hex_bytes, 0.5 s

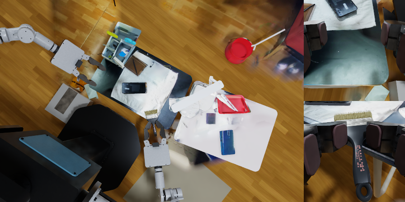R 14 1400 -10, -10 31 95, 100 3 9, 25. L -328 1306 277, 65 66 -37, -52 3 -86, 101. Camera 1420, 0 100 9, 100 0 0

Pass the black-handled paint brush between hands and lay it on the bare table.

93E7CC802800800800C2280080080080080080005F
